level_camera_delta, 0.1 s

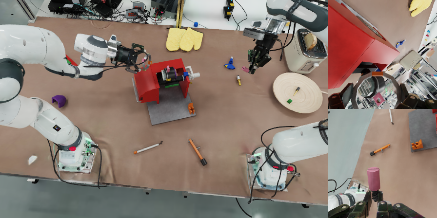R 420 750 574, -24 78 -58, -26 52 81, 12. L -78 829 686, 86 50 8, 27 -60 75, 78. Camera 1110, 1 90 44, 100 -1 0

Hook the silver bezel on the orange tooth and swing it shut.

R490492502497499505488 L514491475481482491460
